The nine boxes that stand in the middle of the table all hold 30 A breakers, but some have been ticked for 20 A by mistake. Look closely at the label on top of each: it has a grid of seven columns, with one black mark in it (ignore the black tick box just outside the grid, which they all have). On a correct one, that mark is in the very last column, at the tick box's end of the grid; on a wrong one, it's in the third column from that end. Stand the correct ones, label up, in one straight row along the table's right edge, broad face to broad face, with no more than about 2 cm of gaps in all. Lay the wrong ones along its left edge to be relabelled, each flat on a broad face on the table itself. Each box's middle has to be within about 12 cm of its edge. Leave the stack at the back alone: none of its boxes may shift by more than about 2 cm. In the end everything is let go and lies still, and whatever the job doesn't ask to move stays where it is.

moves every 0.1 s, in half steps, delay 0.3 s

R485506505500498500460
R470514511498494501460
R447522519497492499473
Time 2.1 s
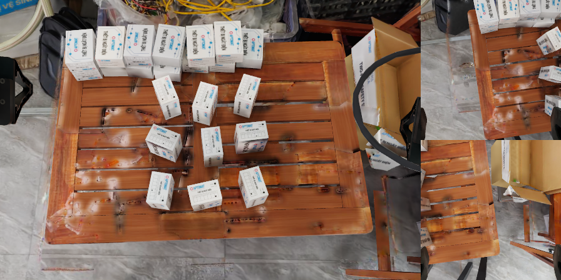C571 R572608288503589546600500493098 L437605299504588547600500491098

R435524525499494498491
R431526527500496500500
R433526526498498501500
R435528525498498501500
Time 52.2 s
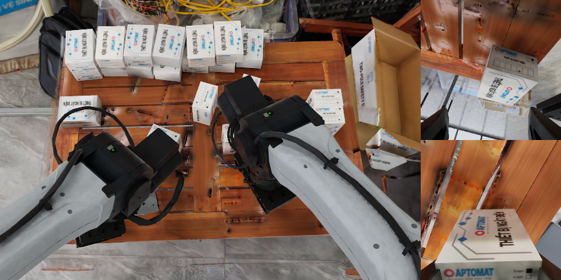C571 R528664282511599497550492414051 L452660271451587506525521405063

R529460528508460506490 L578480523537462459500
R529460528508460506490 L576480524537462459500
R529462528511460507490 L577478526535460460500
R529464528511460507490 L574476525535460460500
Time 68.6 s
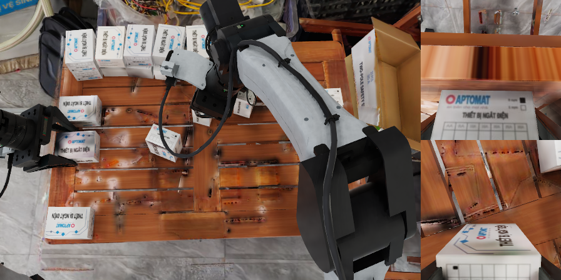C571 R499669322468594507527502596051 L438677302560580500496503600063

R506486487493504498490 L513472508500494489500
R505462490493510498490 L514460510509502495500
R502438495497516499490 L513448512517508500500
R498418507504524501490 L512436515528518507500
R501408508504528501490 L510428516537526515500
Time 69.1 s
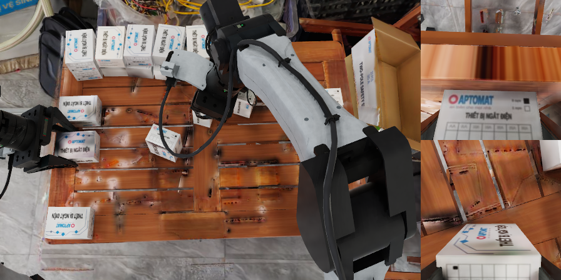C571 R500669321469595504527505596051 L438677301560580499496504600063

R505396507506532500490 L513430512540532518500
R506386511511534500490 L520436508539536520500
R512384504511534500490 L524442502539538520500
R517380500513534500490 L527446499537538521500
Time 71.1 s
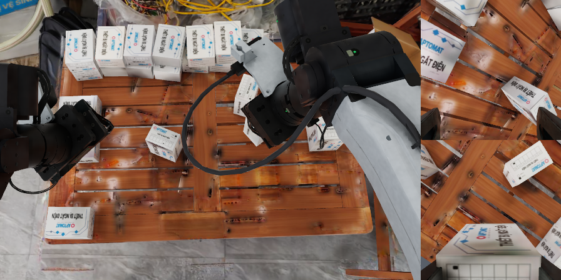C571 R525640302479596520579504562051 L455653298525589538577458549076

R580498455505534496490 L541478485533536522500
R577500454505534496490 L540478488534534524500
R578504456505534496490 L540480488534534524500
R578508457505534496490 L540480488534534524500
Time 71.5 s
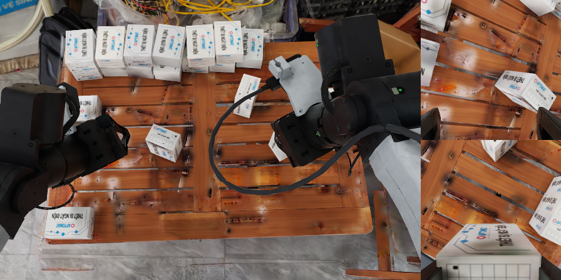C571 R535640296482595524587504549051 L461651297523585548588461526076

R577518464504534494490 L538482489534534524500
R574528470504534494490 L539484490536534523500
R565540479502534495490 L539488490536534523500
R559548488501534496490 L539490490534536524500
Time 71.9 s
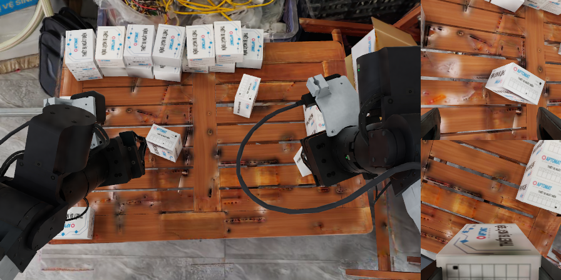C571 R545642290486595527593503536051 L468650295522578558596471504076

R544550499501532496490 L534496494531534523500
R536546504501530496490 L531500498529530522500
R529542505499528496490 L526502495524526519500
R527532497497524497490 L519498493515520514500
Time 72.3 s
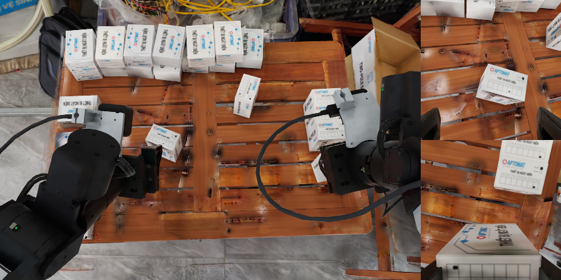C571 R554650289491595531597502522051 L475650295524568569597485481076

R524528496495520498490 L514498497512516509500
R521524499497518497490 L515498499510514505500
R519526500497516497490 L516500497508514504500
R520524497496516495490 L516502497505512502500
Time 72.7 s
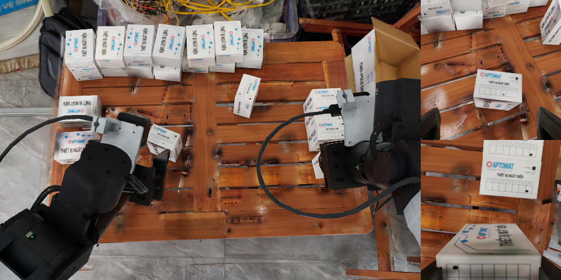C571 R554655291492594532599502516051 L476651295525564572596495472076

R518522496498514494490 L516502497505512502500
R518522498498514494490 L516502497505512502500
R518522496496514495490 L516504497505512502500
R517518494497514497490 L516500497504510501500
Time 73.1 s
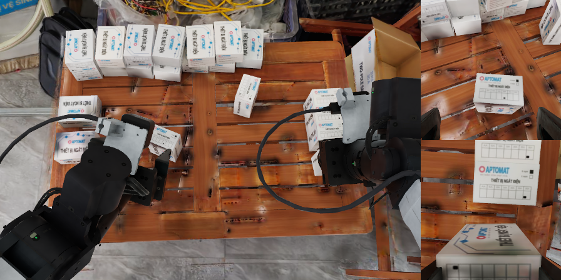C571 R555657293493594532599503513051 L477652296525562574595499468076

R516512490499512496490 L515498495502510499500
R514508491499510496490 L514494493501508497500
R513508489499508496490 L514492493501508497500
R514506491499508496490 L514492493501508497500
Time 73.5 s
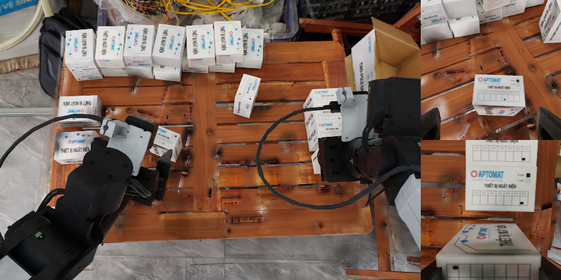C571 R556660294495594532600502510051 L477654296526561575594502466076

R515506488499508496490 L514492493501506497500
R513506489499508496490 L514492493501506496500
R513506489499508496490 L515492495501506496500
R513504489499508496490 L514492493501508496500
R516504490499508496490 L514492493501508496500
R514504491499508496490 L514492493501508496500
R514504491499508496490 L514492493501506496500
R514504491499508496490 L514492493501506496500
R514504491499508496490 L515492495501506496500
R517514505498510494490 L520512502501508496500
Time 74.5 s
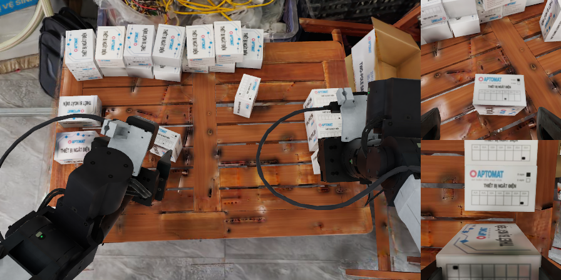C571 R556660294495594532600502509051 L477654296526561575594503466076

R517522519498512494490 L525532510501510496500
R516532526496512495490 L526552512497512497500
R514530529496512495490 L523560511494512500500
R511524526501508496490 L520552510495510498500
R511520524503506497490 L517544511495508498500
R508514516503504497490 L513534506495506498500
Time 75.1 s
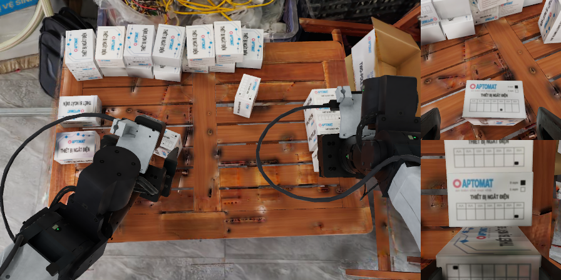C571 R557665297497595530600501505051 L480659299528560575593502464076

R506516506 L512524504497506497500
R504510501499504498522 L511510500499506496460
R506508498499504498522 L508504499499506496460
R506508498499504498518 L508498497499506496460
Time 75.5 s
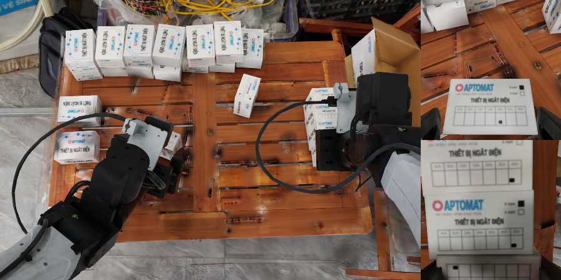C571 R558669300499595531600500504051 L481667302528561574593502463076

R504508494 L508498497499504496460
R504510492 L508498497499504496460
R504510492 L508498497499504496460
R504498492 L508486497
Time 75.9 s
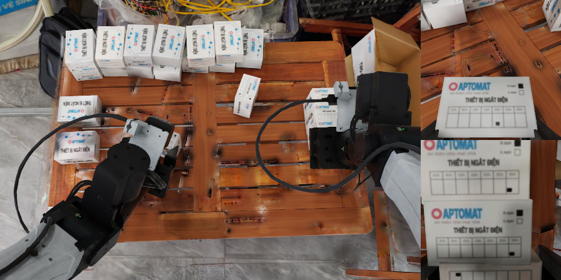C571 R558669301499595532600500503071 L481668302529561574592502462050

R504488494 L508476497
R504470494497494497500 L508458497493510505490
R504452501501488497500 L511440502491516512490
R503432514508476497500 L511426507489522517490
R500424519510468499500 L512414511490526519490
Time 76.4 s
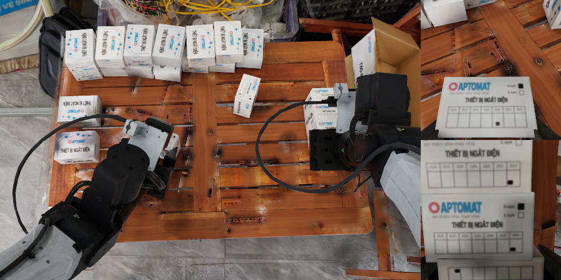C571 R558669299499596529600500503071 L481667301528563572592503462050

R497420522511464500500 L508404512491530518490
R493420524513462500500 L504402511494532519490
R487424524511460500506 L496412506492534520490
R483428525511460500506 L490422501492534520490
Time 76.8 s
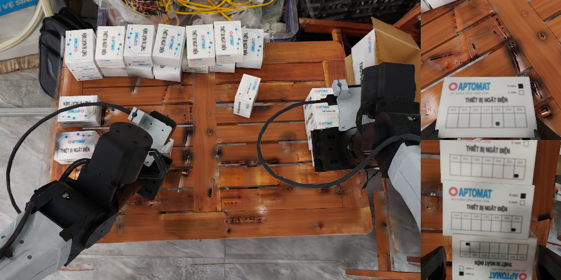C571 R558664299497597526599500512071 L478664298521579558588511454050

R478434529511460502500 L483436500490534520490
R473444531507458502500 L478450497487534524490
R466458531505458502500 L475460494485534524490
R459466534505458502500 L473464495485532524490
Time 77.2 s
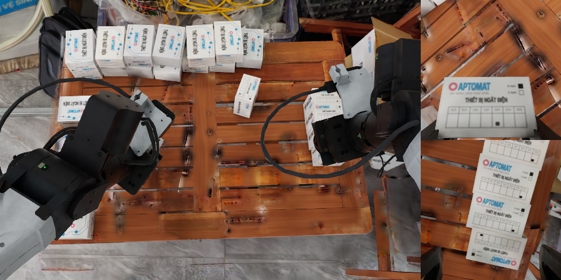C571 R556652302491596528595500532076 L472654296513589544577519439050

R453472534503458503500 L471468495485532524490
R451474534503458503500 L467472497486532526490
R451480534503458503500 L463476496487532528490
R451482534505458502500 L458480496485530531490
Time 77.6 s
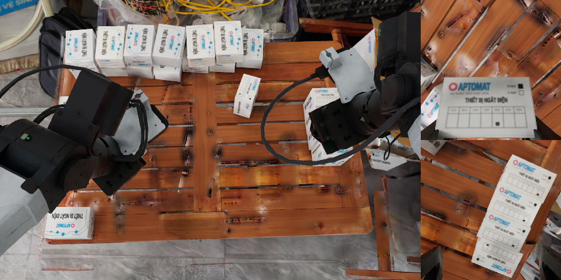C571 R552648306486596526589500546076 L466653292504595530565521427050

R449486535505458502500 L457484498485530531490
R448488533503458503500 L455488499486528533490
R448490533503458503500 L455494499486528533490
R450492533503458503500 L454498497484528533490
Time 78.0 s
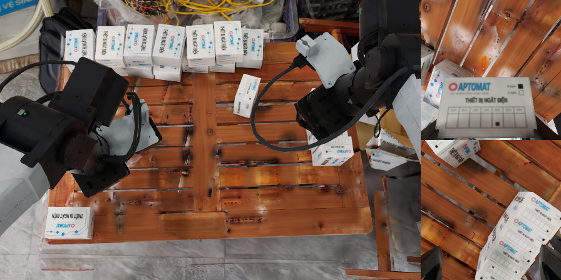C571 R546647311481595523579501562076 L459653289492598517550519416050

R449494531503458503500 L457504498484528533490
R449496531504458505500 L459510498483528536490
R449500531504458505500 L463520496481528536490
R449502529504458505500 L465530491477528538490
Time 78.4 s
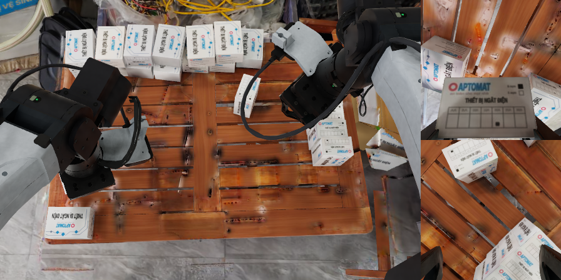C571 R539647317477596518566501575076 L452655286476597507534516407050

R448506527504458505500 L471538489475526538490
R451510524503460503500 L482538491477528538490
R464506517501468504500 L490524497486522526490
R472508510501474504500 L494520502492516520490
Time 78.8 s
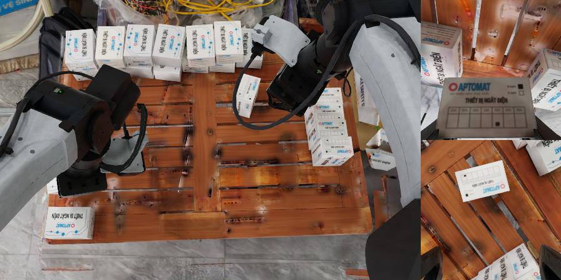C571 R532649321473595514551502586076 L446660285459591500520509403050

R475508509504480505500 L498516505496512514490
R475508509504482505500 L501520502495512515490
R475508509504484505500 L502516499494510513490
R479508507501486504500 L503510501496508508490
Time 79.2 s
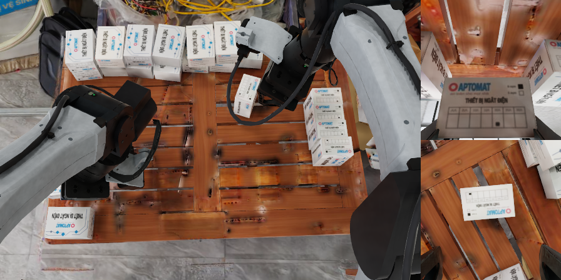C571 R528652324471595510539502592076 L443666284447584496510502400050

R481506507501490504500 L503510501499506504490
R481506507501492504500 L504512501
R481506507504492505500 L504514501
R481508507504494505500 L504512501
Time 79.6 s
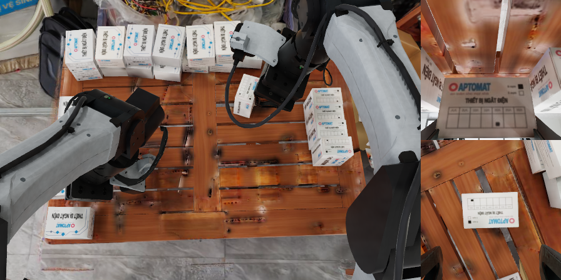C571 R527654324470595508534503594076 L443669284442581496506499400050

R485508501499494504500 L504506501
R487510494497494503500 L504502499
R488510491497494503500 L504500501
R488508491497494503500 L506500500
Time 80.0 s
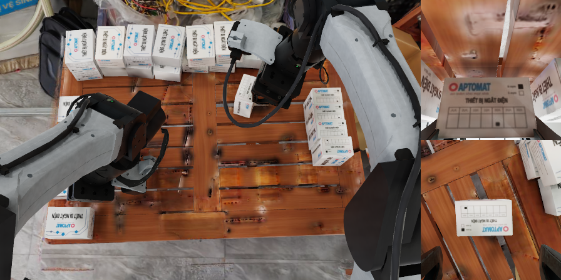C571 R526655326470595510533500594076 L443671284442581496506499400050

R488508491497494503500 L506498500
R488508491497494503500 L506498500
R488508491497494503500 L504498501
R488508491497496503500 L504498501
R491508493 L504498501
R494504496 L506498500
R497502499 L504498501
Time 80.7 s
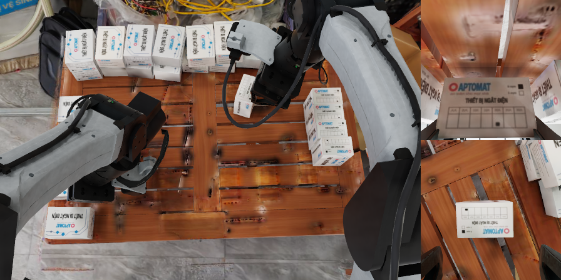C571 R525655326469595510532500595076 L443671284442581496505499400050

L504498501
hold
L504498501
L504498501
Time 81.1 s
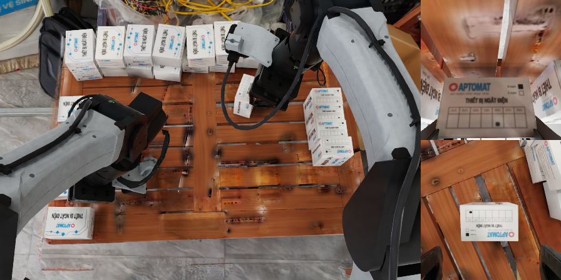C571 R524656325469595509531501595076 L443671284441581496505499400050

L504498501
R491522499496500499500 L500502500
R485540499494502500500 L497506497499502503490
R480556498493502498500 L494510496
R482562496493504498500 L494512496
R484554497495506498500 L494512496497502503490
R489546498495506498500 L495512498
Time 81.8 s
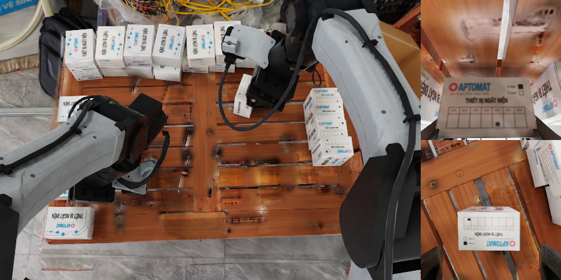C571 R523659326468594508530502595077 L443672284441581496505499400050

R493534498495506498500 L496510499
R497526499497506497500 L497508499
R502516499497506499460 L497504499500500500514
R504510499497506499460 L497504499500498500514
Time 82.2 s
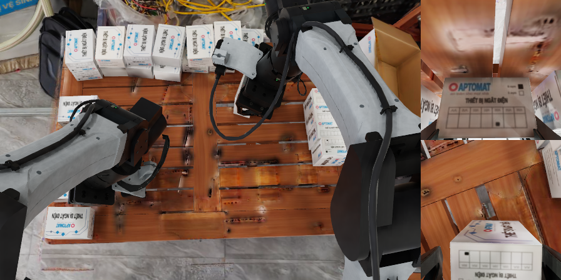C571 R519667326468595506529503596077 L442674283440580496504498400050

R504506499497506499460 L499504498498498501513
R503506497497506499460
R503506497497506499460
R503506497497506497460
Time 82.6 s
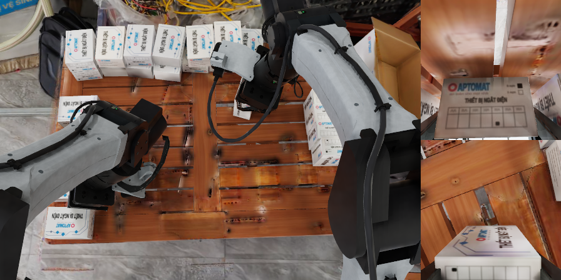C571 R519669326468595507530503595051 L442675283440580496503498400063

R503490497497506497490 L500494500501498491500
R504472499497506499490 L502488499501498485500
R504444499499514498490 L504478501502500476500
R504418505502522499490 L506468500504498469500
R509396507508530499490 L508466497503498465500
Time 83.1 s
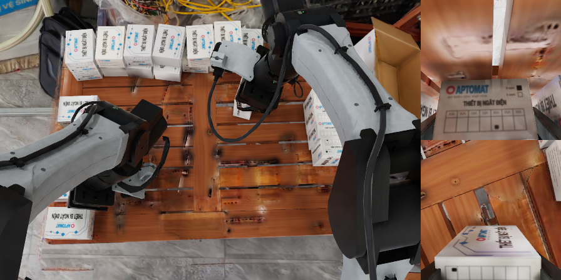C571 R519669326468595506530504595051 L442675283440580496503497400063

R512380504513536500490 L509466495500500464500
R523376488516540498490 L511466494497502463500
R531374480518544498490 L513464495497502463500
R543394459514544497490 L516462498501502461500
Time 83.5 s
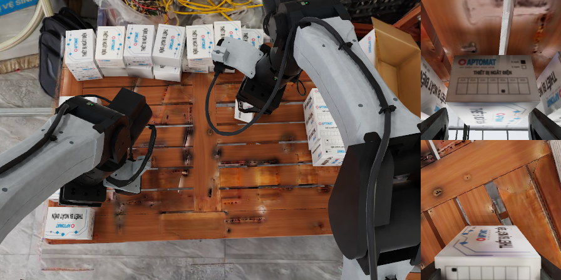C571 R520664323470595502537510592051 L441670284449586498504500400063

R554424443508546497490 L519458506503502461500
R560452436503546497490 L520454508505502460500
R567460438506548498490 L520454510504502458500
R569464442509548497490 L522454507506502458534
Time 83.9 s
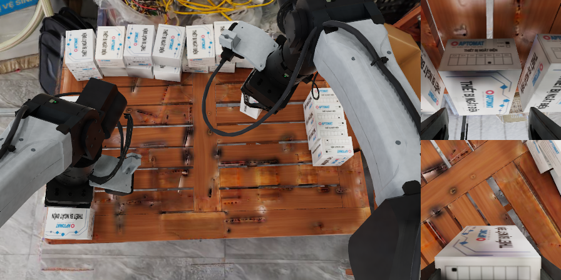C571 R522650318471595511552505585051 L441666282462592496504497400063

R567466438509548497490 L522454509506504458534
R567468438509548497490 L522452509509504459517
R567472438508548497490 L523450511509504459500
R568474440508548497490 L522448509509504459500
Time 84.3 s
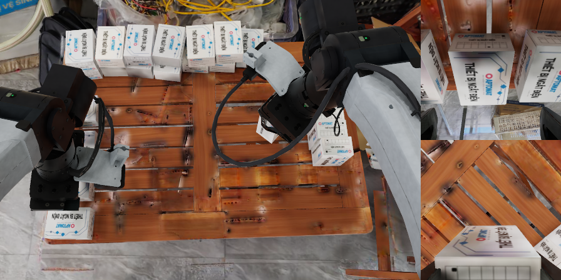C571 R530647306475596516567506574051 L441661282477597495505496400089

R566476441509546497490 L523448511509504459500
R565476439509546497490 L523448511511504458500
R565478439509546495490 L524448513513504457500
R567482438507546495490 L524446513513502457500
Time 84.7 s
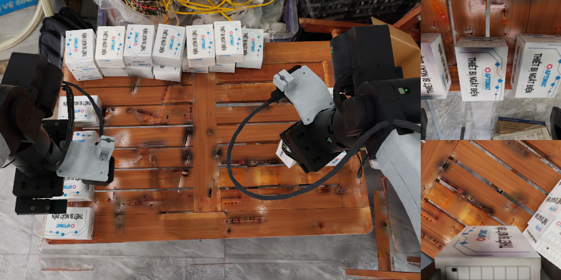C571 R538646295479596520580505559051 L441656282492600495505495400097

R568490434505546496490 L524444515513504457500
R568508440505546496490 L525442517513504457500
R567522449504546494490 L524444519513504457500
R556544478504546494490 L524448521513504457500
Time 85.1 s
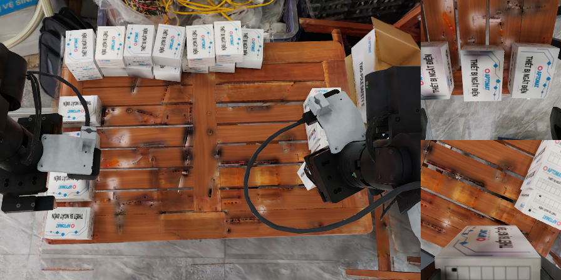C571 R546644284484595526590503543051 L441651283508600495506495400097

R545552501504544494490 L523454524511502460500
R534538505503534497490 L523462522510502467500
R526530508501530496490 L521472524510502473500
R523528517502526495490 L519478525509502478500
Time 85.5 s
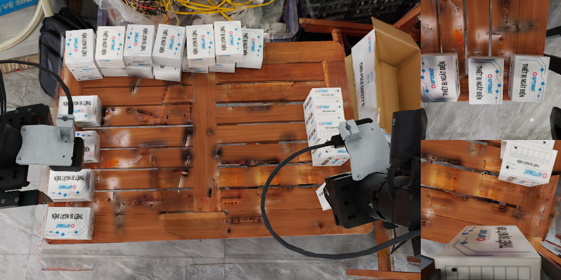C571 R554650278490595530597502525051 L442645284524597497505496400097

R519530519501524496490 L517482524510500480500
R517526513501520496490 L514480523510500480500
R513516508501516496490 L512480521509500484500
R513512506502514495490 L512482521510500486500
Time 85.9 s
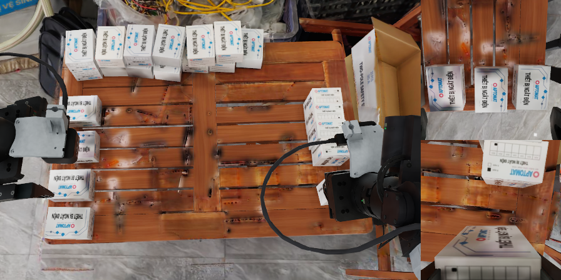C571 R556657281493595531599503514051 L443644286533594497504496400097

R512510509502510495490 L511484519509500488500
R510510509502510495490 L509484520509498488500
R510510509501508496490 L510486522509498490500
R510510509501508496490 L510484522509498490500
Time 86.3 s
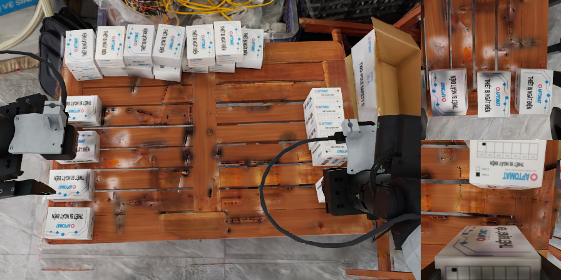C571 R557661282495595531600503509051 L443644287536593497503496400097

R512508509502508495490 L510484522509498490500
R510504505502508495490 L509484520509498490500
R509500501502506495490 L509482520509498490500
R509496501502506495490 L509482518509498490500
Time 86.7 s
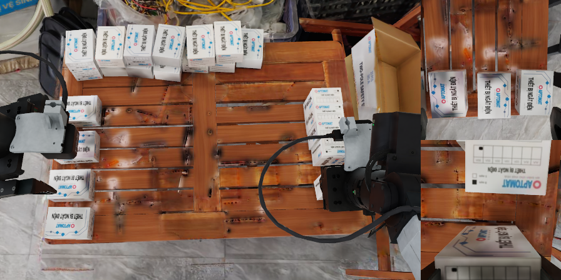C571 R557663284495595530600503509051 L444645287536593496503495400097

R511496502502506495490 L510480518509498490500
R511496502502506495490 L510480518509498490500
R510496503502506495490 L510480518509498490500
R510494503504506494490 L509480518509498490500
R511494502504506494490 L509482518509498490500
R511494502504506494490 L509482518509498490500
R511494500503506497490 L510482516509498490500
R511494502502506495490 L510482516509498490500
R511494502504506494490 L510482516509498490500
R511492502504508494490 L510482516509498490500
R512494515504508494490 L510482516509498490500
R514496527507508495490 L507484514508498493500
R513496538506510494490 L503488509507500495500
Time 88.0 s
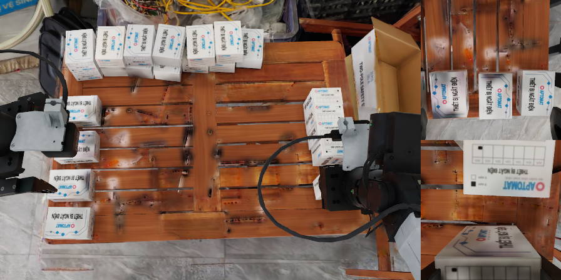C571 R556664284495595530600503509051 L444645288537593496503495400097

R515490541508510493490 L502492506
R516484545511510494490 L501494504
R516476552513510493490 L499494503
R515476550513510493490 L499496503
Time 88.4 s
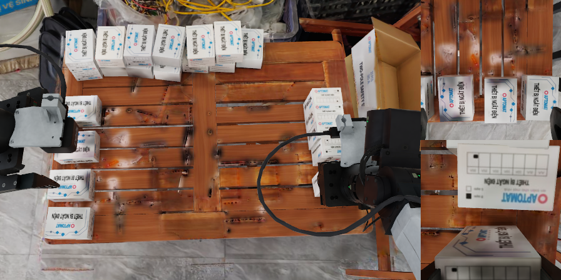C571 R557667286495596529600503508051 L445643289540592499504497400097

R515478548513510493490 L499496503
R514480540513510493490 L499496503
R513480536513508493490 L499496503
R513478531511508494490 L499496503
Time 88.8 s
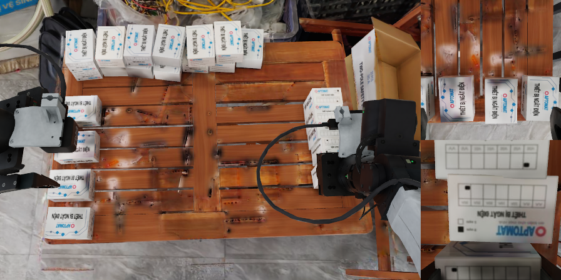C571 R557668290496595530600502507051 L445643289540591499504498400097

R512478528511508494490 L499496503
R512476528511508494522
R511478526511508494522
R511476526509506495518
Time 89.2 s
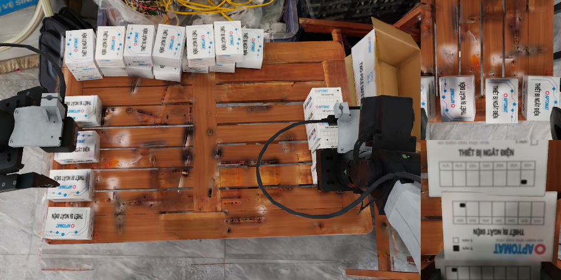C571 R557669292497595531600501506051 L445643289540591500504498400097

R512476521509506495500
R512476521509506495500
R513478519509506495500
R512462517511506496500
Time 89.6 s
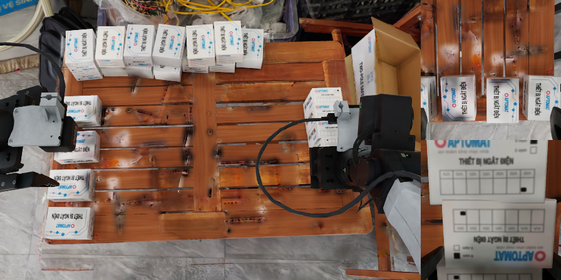C571 R557669293497595531600501505071 L445643290540591500503499400097

R510446518516506497500
R510420516520504497500
R510396516525504498500
R510382518529502498527
R510382518529502498527
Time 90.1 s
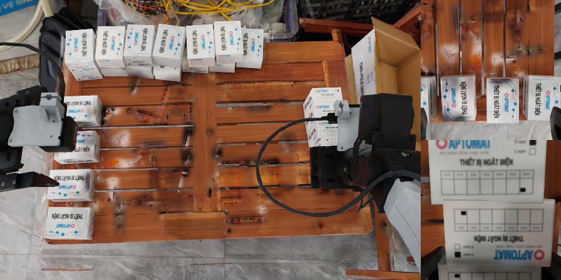C571 R557667293497595532600501505071 L445643290540591500504499400097

R508386512525500498513
R510388509523502498500
R510398509520502497500
R512408509518504498500
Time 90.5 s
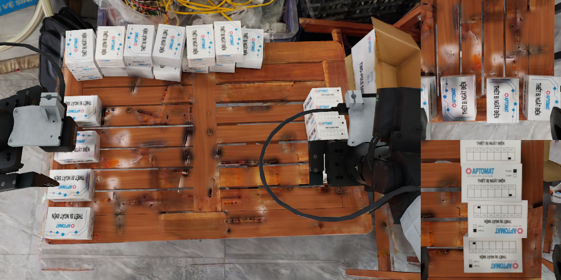C571 R557655293496592539600501506097 L445643290540591500504499400097

R512432509514504497500
R513450508512504498500
R513460506512504498500
R512464504509504497500
